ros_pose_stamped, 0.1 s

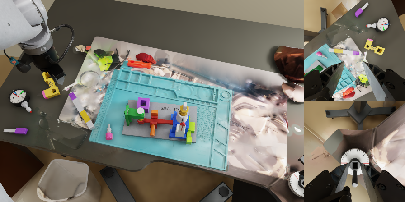R 282 -404 25, 0 -1 -100, 74 67 0, 26. L 455 393 169, -1 0 -100, 62 78 -1, 46. Camera 83 40 790, 47 7 -88, 16 -99 0
right_pose: {position: {x: 0.2823, y: -0.4043, z: 0.0254}, orientation: {x: 0.406, y: 0.914, z: -0.002, w: 0.001}}
right_gripper: {position: 0.0260}
left_pose: {position: {x: 0.4551, y: 0.3932, z: 0.1688}, orientation: {x: -0.330, y: -0.944, z: 0.003, w: 0.004}}
left_gripper: {position: 0.0456}

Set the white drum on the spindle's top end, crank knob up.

right_pose: {position: {x: 0.2830, y: -0.4022, z: 0.0374}, orientation: {x: 0.405, y: 0.914, z: -0.003, w: 0.002}}
right_gripper: {position: 0.0000}
left_pose: {position: {x: 0.4553, y: 0.3931, z: 0.1689}, orientation: {x: -0.330, y: -0.944, z: 0.003, w: 0.004}}
left_gripper: {position: 0.0462}
